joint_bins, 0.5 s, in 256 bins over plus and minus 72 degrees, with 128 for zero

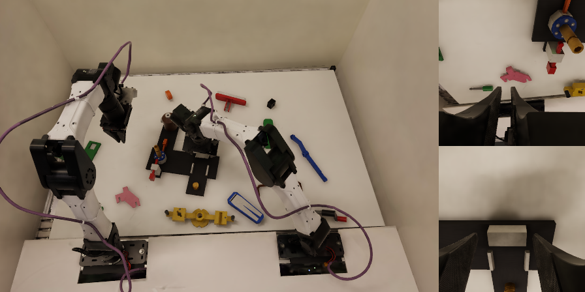R joints 47 132 109 -55 17 58, 341 30 37, 34 -6 -94, -22 -98 -2, 67. L joints -4 108 102 -80 1 6, 332 284 166, 6 -2 -100, -18 -98 1, 12. Camera -169 -24 945, 51 -1 -86, -4 -100 -1

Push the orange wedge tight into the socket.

128 128 128 128 128 128 210 128 128 128 128 128 128 37
